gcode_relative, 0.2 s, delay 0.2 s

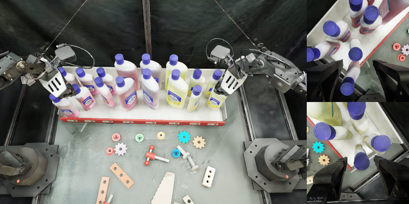R 256 -262 194, 22 28 -94, 78 -62 0, 54. L 243 286 225, 22 -27 -94, -77 -64 1, 54. Camera -140 -20 875, 44 1 -90, -1 -100 -2

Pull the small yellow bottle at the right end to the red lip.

T1 G91 G1 X-0.5 Y0.3 Z-0.5
